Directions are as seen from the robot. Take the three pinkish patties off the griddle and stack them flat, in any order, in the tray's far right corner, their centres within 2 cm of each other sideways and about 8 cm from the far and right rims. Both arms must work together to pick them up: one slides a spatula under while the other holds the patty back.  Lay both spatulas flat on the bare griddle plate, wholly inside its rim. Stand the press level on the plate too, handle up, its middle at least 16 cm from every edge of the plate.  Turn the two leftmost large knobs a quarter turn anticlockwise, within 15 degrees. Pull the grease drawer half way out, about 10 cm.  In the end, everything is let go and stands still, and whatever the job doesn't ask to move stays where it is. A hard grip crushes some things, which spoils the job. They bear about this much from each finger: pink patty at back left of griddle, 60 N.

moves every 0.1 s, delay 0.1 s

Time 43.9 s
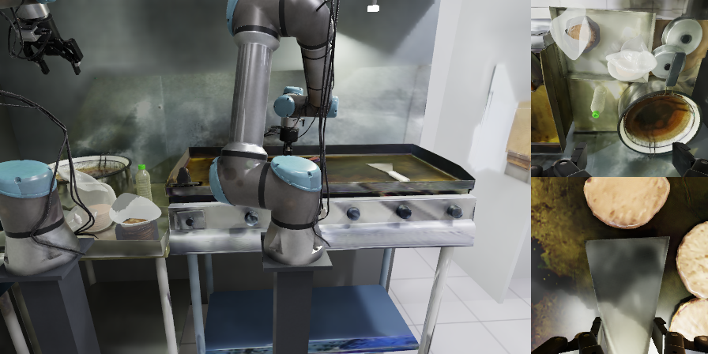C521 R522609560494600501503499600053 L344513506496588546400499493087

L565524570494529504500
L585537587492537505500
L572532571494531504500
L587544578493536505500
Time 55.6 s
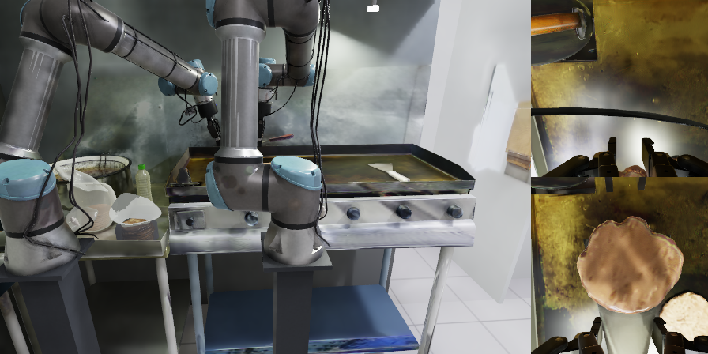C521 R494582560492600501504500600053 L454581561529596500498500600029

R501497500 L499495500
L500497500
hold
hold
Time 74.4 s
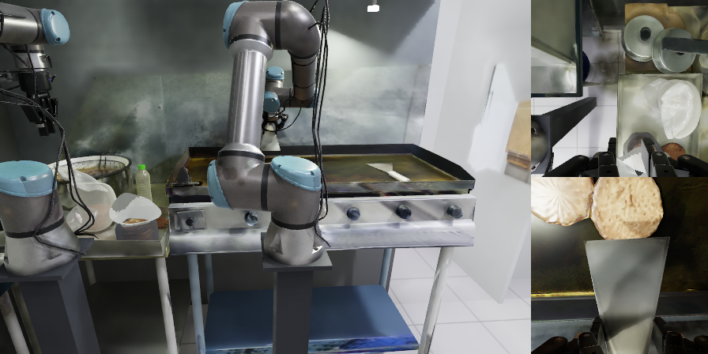C521 R509583614496586550400496497054 L338553480500600500494500600029

R542505495502507500490
R522503497501504500490
R511501498
R506501499
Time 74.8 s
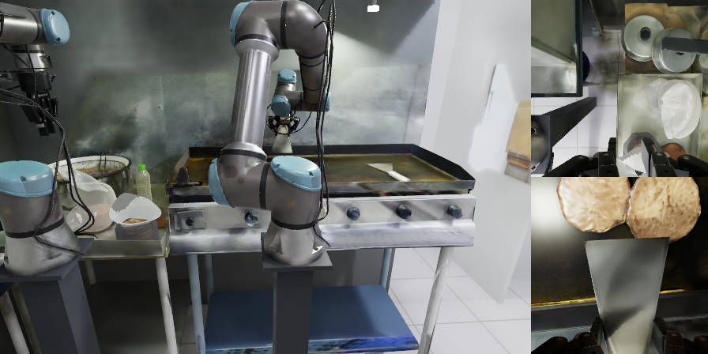C521 R521584613499585552400496504054 L338553480500600500494500600029

R503500499
R502500500
hold
hold
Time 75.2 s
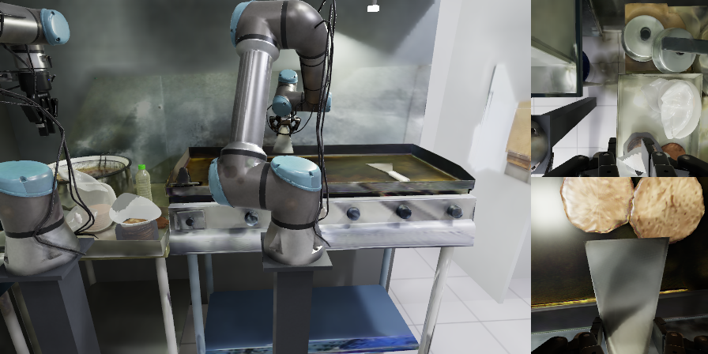C521 R522584613500585552400496505054 L338553480500600500494500600029

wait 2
R518511509501503500490
R553532522502509500490
R571544528503512500490
R564540525502511500490
R546529517502508500490
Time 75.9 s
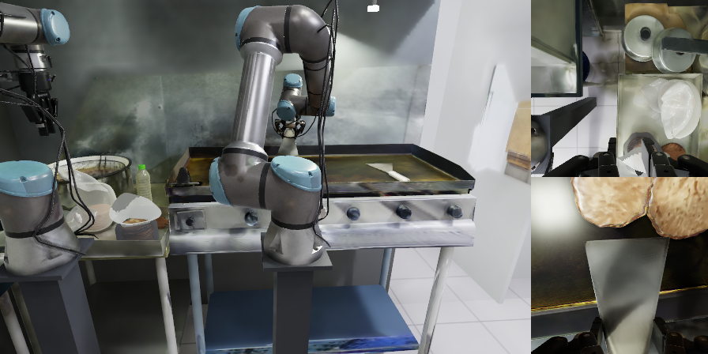C521 R531590617502585553401496510054 L338553480500600500494500600029

R527518510501504500490
R513509505
R506505502
R503503501
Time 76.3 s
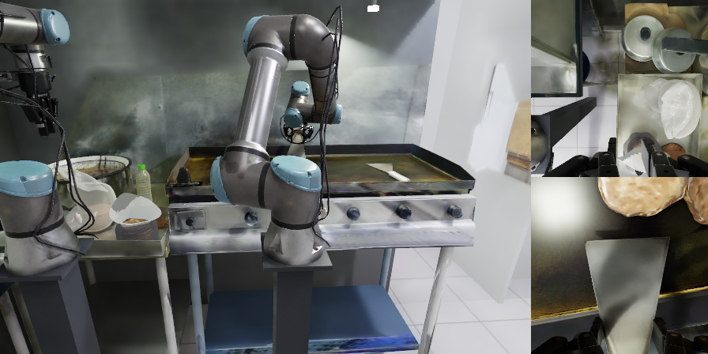C521 R540595620505584554401496515054 L338553480500600500494500600029

hold
hold
hold
hold
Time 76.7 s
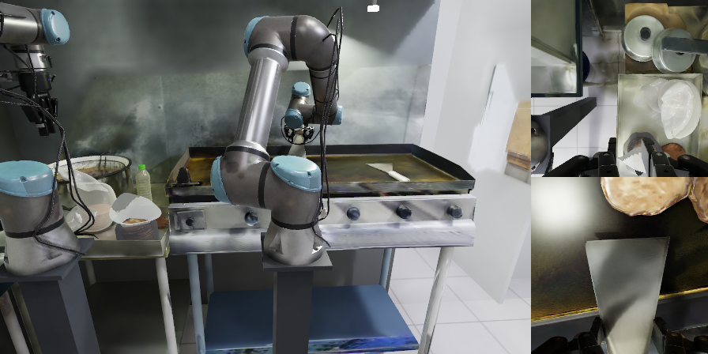C521 R541596620505584554401496515054 L338553480500600500494500600029

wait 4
R500503498
R501507496498501500490
R501511494
R502514492497501499490
R501513487
R500511483
R499507479
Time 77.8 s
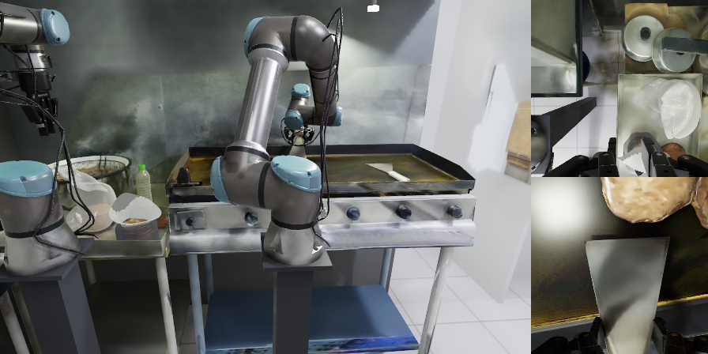C521 R541599618506585552401497516054 L338553480500600500494500600029

R499503477
R500500482
R500500481
R499500481
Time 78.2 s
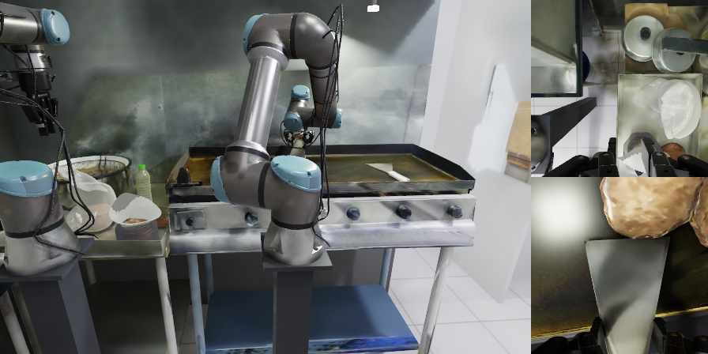C521 R540599613506585552401497516054 L338553480500600500494500600029

R499500479
R498500477
R499500482
R499500481
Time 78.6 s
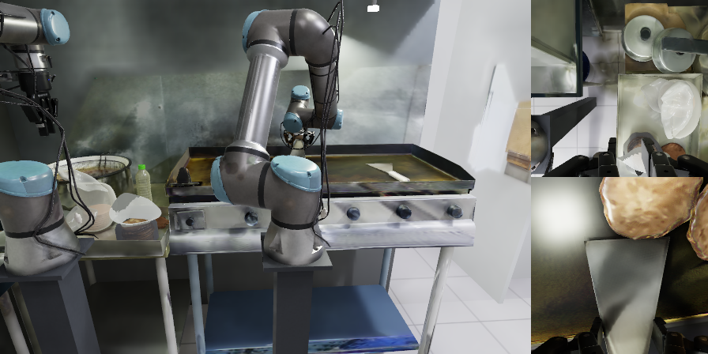C521 R540600608506585552401497516054 L338553480500600500494500600029

R499500481
R498500479
R498499477
R499499482
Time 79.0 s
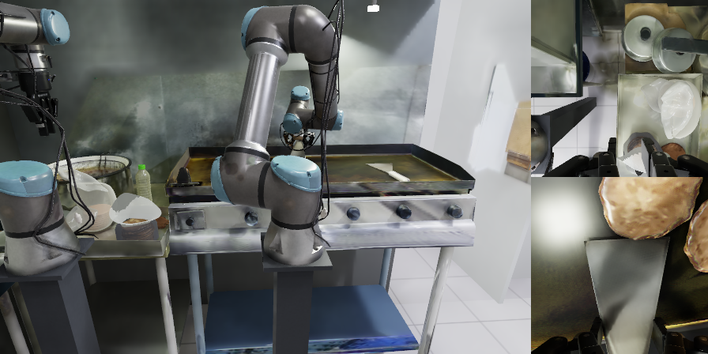C521 R539600604506585552401497516054 L338553480500600500494500600029

R499499487
R500500492
R501487500
R502475506
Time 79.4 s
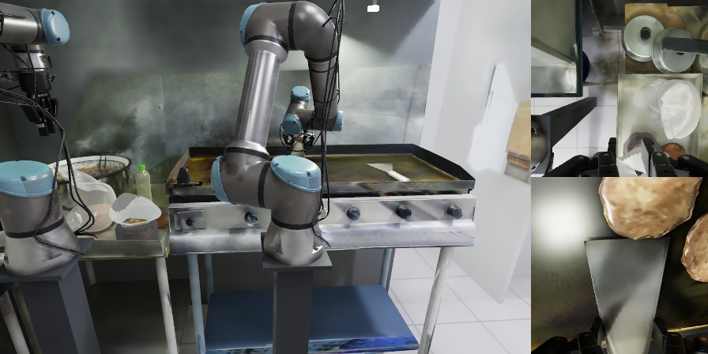C521 R539599600506585552401497516054 L338553480500600500494500600029

R502463511
R503454515
R502463513
R501473510
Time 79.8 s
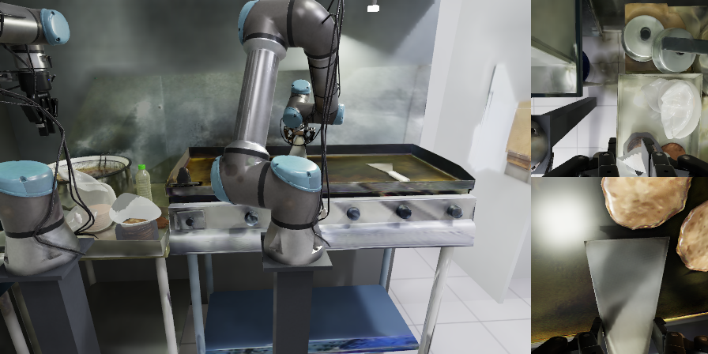C521 R539592602506585552401497516054 L338553480500600500494500600029

R500484506
R500492504
R500496503
R500498503
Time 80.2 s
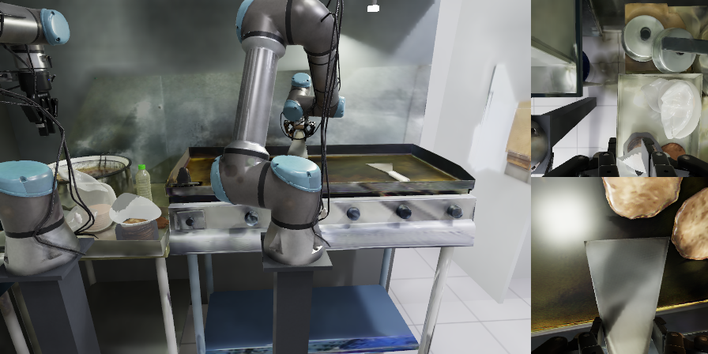C521 R539587603506585552401497516054 L338553480500600500494500600029

R500499503
R500500502
hold
hold
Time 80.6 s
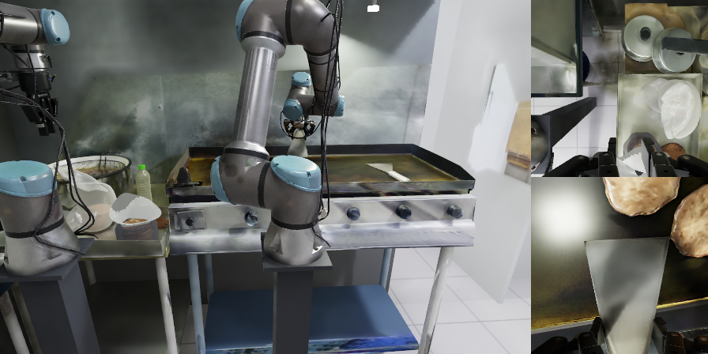C521 R539586604506585552401497516054 L338553480500600500494500600029

R500502500
hold
hold
hold
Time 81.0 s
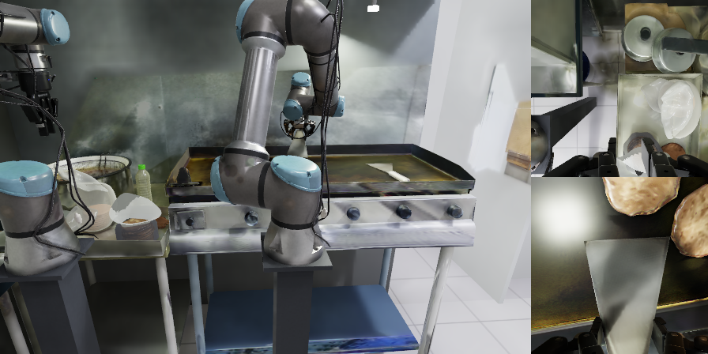C521 R539587604506585552401497516054 L338553480500600500494500600029

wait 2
R504502499499502502490
R512506499494509506490
R523512497488519511490
R534516494482528516490
R540517490478535518490
R540515487478536517490
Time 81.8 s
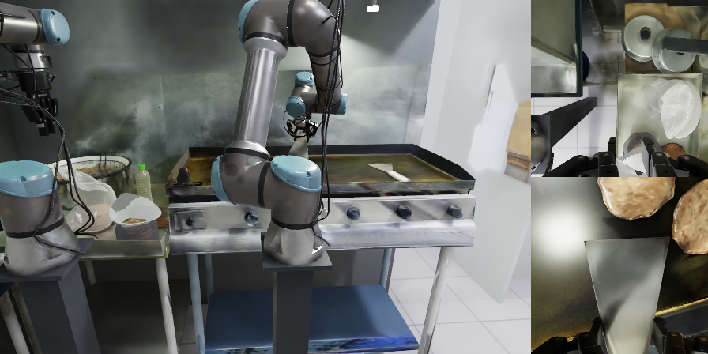C521 R544589603505590544405491529054 L338553480500600500494500600029

R533511487481530513490
R523507490487521509490
R514504493492513505490
R507502496496507503490
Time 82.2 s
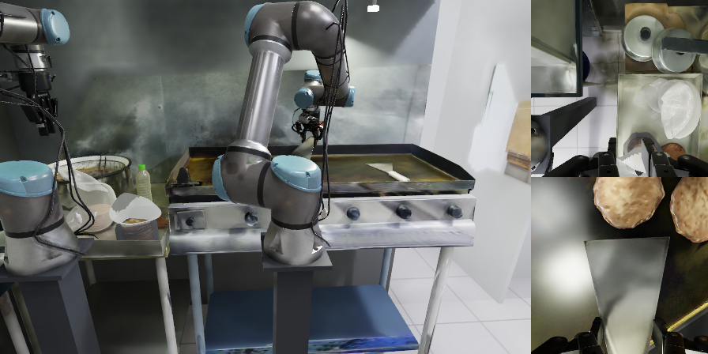C521 R552593600503596527418487555054 L338553480500600500494500600029

R504501498498503501490
R502500499
hold
hold
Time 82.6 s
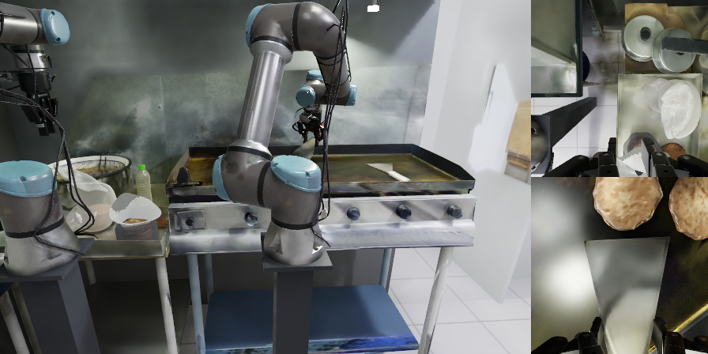C521 R553593600503597525419487558054 L338553480500600500494500600029

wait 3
R503506498498504502490
R512519492492513505490
R523534483484525509490
R532547475477536511490
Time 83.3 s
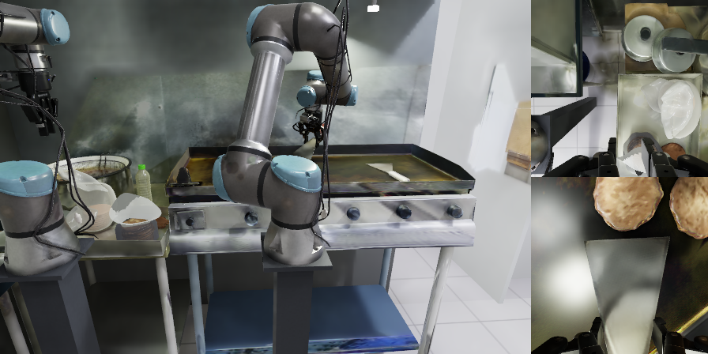C521 R555595599502598521423488563054 L338553480500600500494500600029

R535551470474540512490
R531544472476536509490
R521531479483526506490
R513519486489516504490
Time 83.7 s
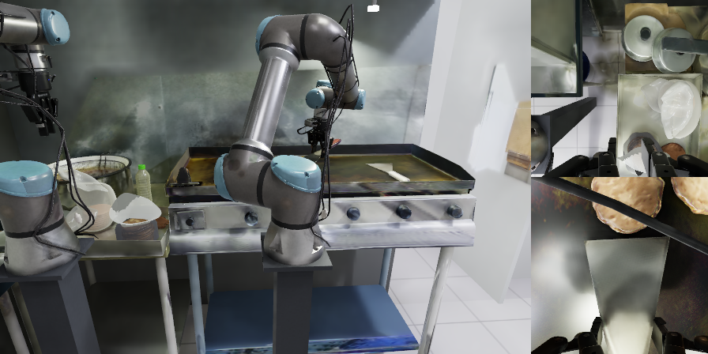C521 R562605593497600504444495583054 L338553480500600500494500600029

R506510492494509502490
R503505496497504501490
R501502498
hold
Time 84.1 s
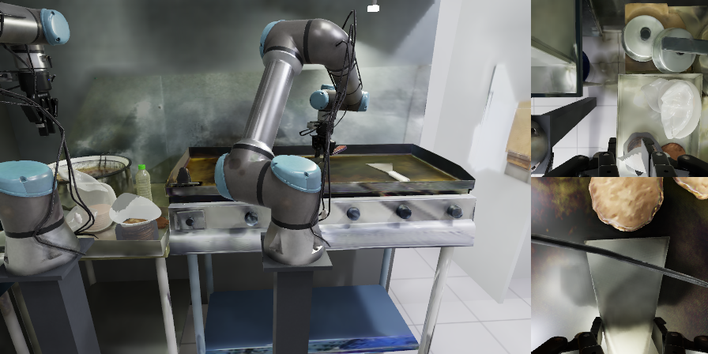C521 R564609591495600497453500588054 L338553480500600500494500600029

hold
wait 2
L502499504
L507497516501499500500
L516493535502497499500
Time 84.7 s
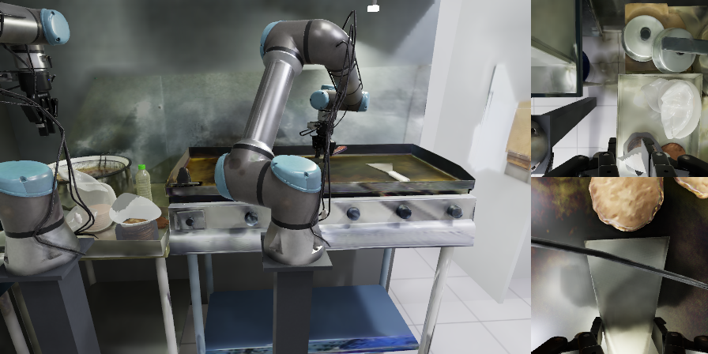C521 R564609590495600497454501589054 L338553480500600500494500600029

L528490558503495499500
L544488582504493498500
L562488603505491498500
L554491586504493498500
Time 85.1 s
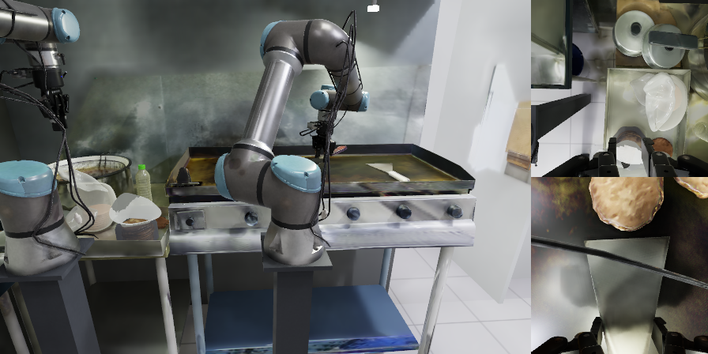C521 R564609590495600497453500588054 L346550495501600502490498599029

L570495599505492497500
L590501610505491496500
L577503589504492497500
L601510602504491496500
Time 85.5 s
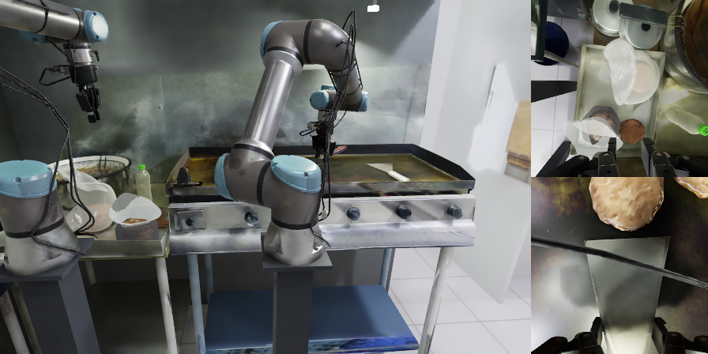C521 R564609590495600497453500588054 L363549519503600506483494598029

L578510575503493497500
L605519587504491495500
L583516565503493496500
L614527577503492494500
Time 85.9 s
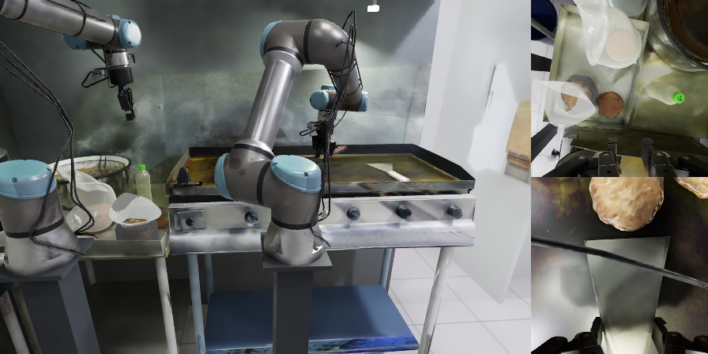C521 R564609590495600497453500588054 L384552539505599510476492597029

L591523558502494496500
L623536567503492494500
L597530550502493495500
L629545555502491493500
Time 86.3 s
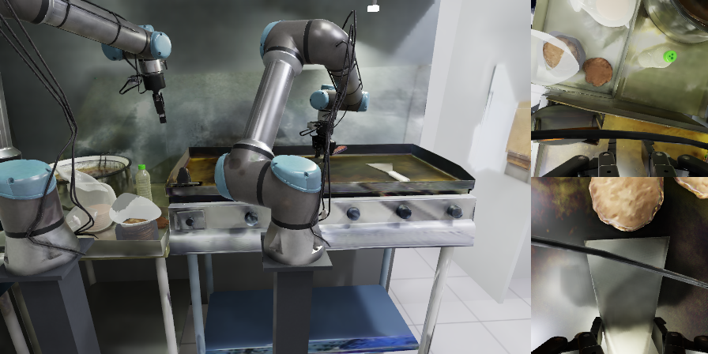C521 R564609590495600497453500588054 L406558553508599512470491595029

L601536539501493495500
L632552540501492493500
L602541528501494495500
L630557526501493493500
